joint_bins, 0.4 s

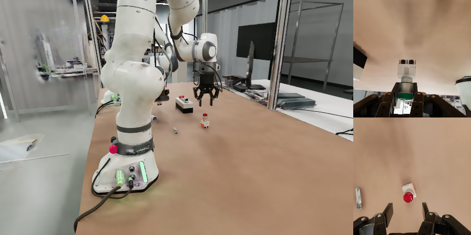R joints 26 12 15 -126 -3 137 -40, 412 -166 132, 0 0 -100, 99 -11 0, 56. L joints -31 34 -41 -120 41 86 0, 241 239 89, 15 79 -59, -99 14 -6, 28. Camera -50 -1213 454, 26 91 -33, 96 -28 -1

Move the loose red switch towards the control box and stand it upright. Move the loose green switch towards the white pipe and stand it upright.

128 128 128 128 128 128 128 162 126 132 130 130 130 129 127 0
